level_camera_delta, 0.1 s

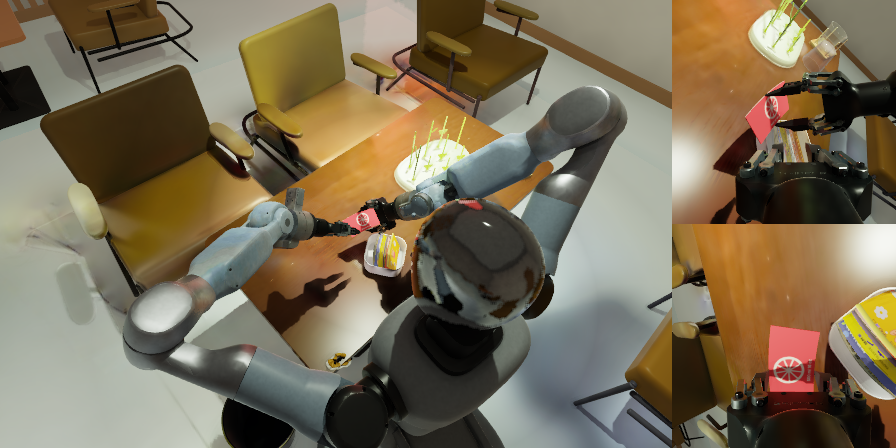R 95 968 753, -52 78 36, 41 60 -69, 58. L 60 926 680, 69 63 37, 73 -56 -40, 29. Camera 1098, 1 79 61, 100 -1 0

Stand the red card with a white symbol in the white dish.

R506495495504493499494 L494499505500502500501
